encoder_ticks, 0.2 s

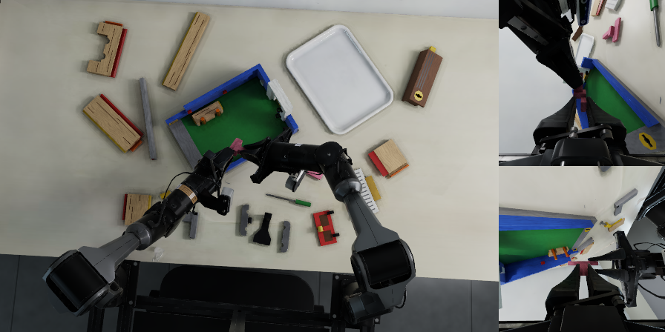R joints 21 106 -62 75 48 99, 324 -8 145, 11 80 -58, -80 42 43, 12. L joints -42 94 -30 -7 -34 81, 314 39 141, 73 -56 -39, -42 8 -90, 20. Camera 127 -26 1315, 14 1 -99, 7 -100 0
2287,3255,1348,2900,2592,3171,12,1572,3115,1702,1965,1656,2971,20

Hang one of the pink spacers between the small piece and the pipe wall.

2287,3255,1348,2901,2592,3171,0,1568,3094,1719,1956,1665,2977,21
